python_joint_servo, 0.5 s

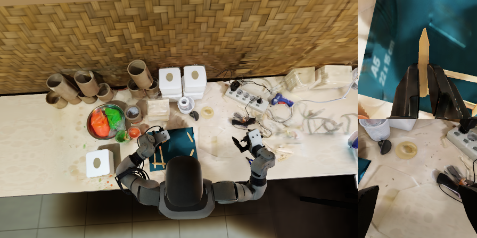R joints -9 -46 -48 -39 7 81 76, 241 -275 200, 74 33 -59, 38 -92 -4, 82. L joints -42 52 -35 -25 1 75 -62, 246 126 41, 11 -31 -94, -93 -37 1, 9. Camera 45 23 1089, 30 0 -95, -3 -100 -1
right.servo_j([-0.163, -0.806, -0.841, -0.679, 0.128, 1.412, 1.334])
right.gripper.move(0.082)
left.servo_j([-0.735, 0.911, -0.613, -0.444, 0.014, 1.308, -1.080])
left.gripper.move(0.009)

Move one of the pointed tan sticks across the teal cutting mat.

left.servo_j([-0.745, 0.801, -0.591, -0.355, 0.047, 1.434, -0.995])
left.gripper.move(0.000)
